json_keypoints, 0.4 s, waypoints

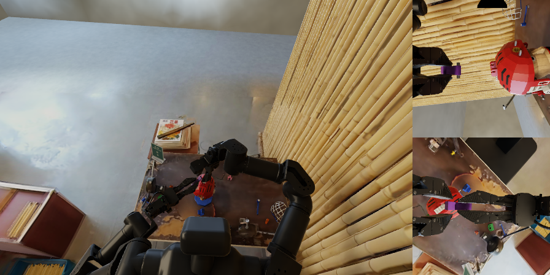R 429 27 341, -1 25 -97, 76 63 16, 32. L 405 57 325, 61 -79 5, 78 61 14, 18. Camera -99 -3 1261, 66 1 -75, 5 -100 2
{"right": {"points": [429.4, -3.6, 456.7, 408.6, 10.1, 336.4, 448.5, 43.0, 344.7]}, "left": {"points": [332.1, 152.0, 318.9, 419.9, 68.5, 327.6, 390.6, 45.6, 322.3]}}

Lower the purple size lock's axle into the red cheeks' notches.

{"right": {"points": [429.8, -1.9, 452.7, 420.5, 20.8, 334.8, 435.7, 33.3, 337.7]}, "left": {"points": [332.3, 151.9, 318.9, 413.2, 63.0, 326.4, 397.6, 50.8, 323.5]}}
